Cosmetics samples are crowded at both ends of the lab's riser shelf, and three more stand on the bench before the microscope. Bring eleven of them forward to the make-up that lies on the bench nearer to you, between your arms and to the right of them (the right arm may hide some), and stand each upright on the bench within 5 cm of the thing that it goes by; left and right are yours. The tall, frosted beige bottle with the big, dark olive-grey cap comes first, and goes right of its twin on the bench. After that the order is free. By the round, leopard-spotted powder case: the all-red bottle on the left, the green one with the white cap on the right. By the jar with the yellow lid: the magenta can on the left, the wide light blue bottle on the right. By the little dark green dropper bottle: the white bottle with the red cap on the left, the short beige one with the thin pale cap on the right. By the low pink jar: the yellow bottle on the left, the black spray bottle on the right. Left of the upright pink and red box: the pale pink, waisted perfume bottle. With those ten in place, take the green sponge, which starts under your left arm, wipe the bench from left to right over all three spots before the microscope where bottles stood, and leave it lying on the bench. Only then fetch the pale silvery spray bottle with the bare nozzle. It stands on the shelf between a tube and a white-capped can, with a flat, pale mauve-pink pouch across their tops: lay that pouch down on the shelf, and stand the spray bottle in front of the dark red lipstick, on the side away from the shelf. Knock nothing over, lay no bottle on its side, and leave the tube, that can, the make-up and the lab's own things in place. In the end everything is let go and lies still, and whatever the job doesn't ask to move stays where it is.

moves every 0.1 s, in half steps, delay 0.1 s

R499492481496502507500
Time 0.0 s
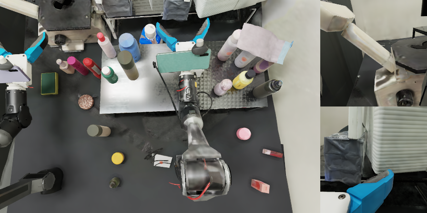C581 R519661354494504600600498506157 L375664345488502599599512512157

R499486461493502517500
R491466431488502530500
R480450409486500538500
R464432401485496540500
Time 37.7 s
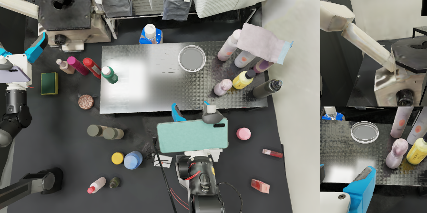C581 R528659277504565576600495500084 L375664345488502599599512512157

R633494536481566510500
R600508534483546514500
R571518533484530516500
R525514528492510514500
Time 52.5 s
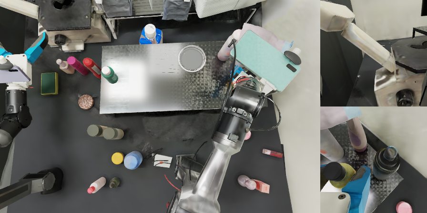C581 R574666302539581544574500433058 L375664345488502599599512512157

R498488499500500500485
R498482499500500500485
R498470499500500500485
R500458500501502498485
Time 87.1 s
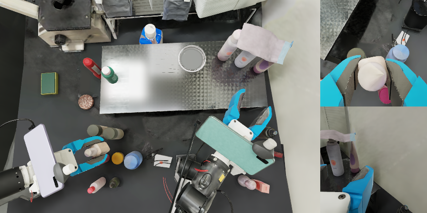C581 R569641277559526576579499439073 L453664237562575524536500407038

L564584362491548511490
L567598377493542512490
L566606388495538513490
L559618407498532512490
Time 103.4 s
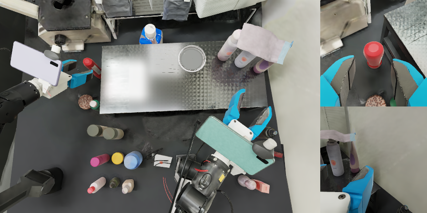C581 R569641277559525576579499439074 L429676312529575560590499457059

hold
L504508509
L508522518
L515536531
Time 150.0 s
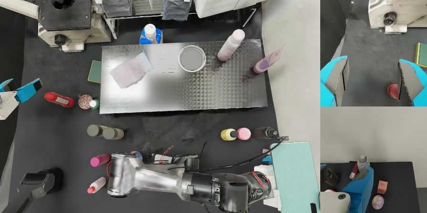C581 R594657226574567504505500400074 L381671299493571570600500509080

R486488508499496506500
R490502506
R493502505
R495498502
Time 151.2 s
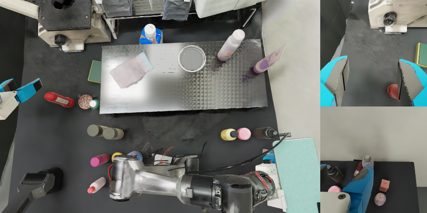C581 R592654228572569506508500400074 L381671299493571570600500509080

hold
hold
hold
hold
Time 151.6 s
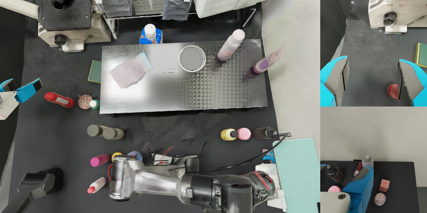C581 R592654228572569506508500400074 L381671299493571570600500509080

hold
hold
hold
hold
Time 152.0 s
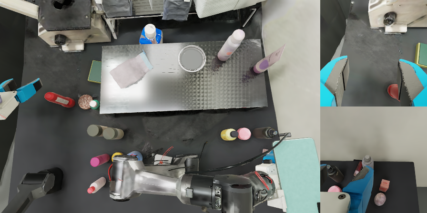C581 R592654228572569506508500400074 L381671299493571570600500509080

hold
hold
hold
hold
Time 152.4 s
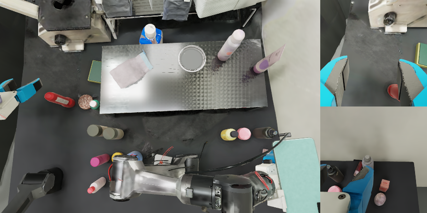C581 R592654228572569506508500400074 L381671299493571570600500509080

done
